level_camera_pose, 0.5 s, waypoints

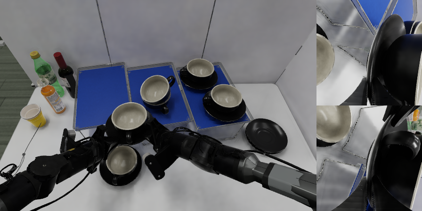R -33 531 298, -63 58 52, -44 -81 38, 5. L -131 533 281, 49 56 66, 32 -83 46, 5. Camera 732, 0 79 61, 100 0 0
R492633324437558552456419538005 L467633320549556566532417546005

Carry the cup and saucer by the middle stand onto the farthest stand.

R465633347445554564467416543000 L442633347560556557539417540000
